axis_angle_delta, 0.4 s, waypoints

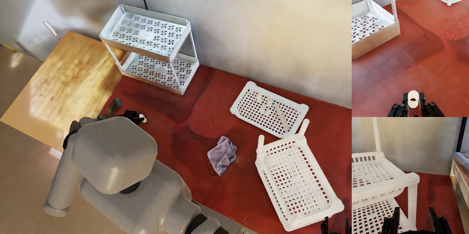R 282 -518 125, 91 40 -9, 41 -91 0, 52. L 263 351 44, 73 -41 -55, -50 -87 -1, 19. Camera 0 -347 1240, 25 41 -88, 57 -80 -20

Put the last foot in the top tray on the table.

right position: 0.0 0.0 0.0; rotation: 0.23 -0.79 0.57 0.2; gripper: 5.2
left position: 0.1 -0.1 1.8; rotation: -0.92 -0.02 -0.39 0.5; gripper: 1.4
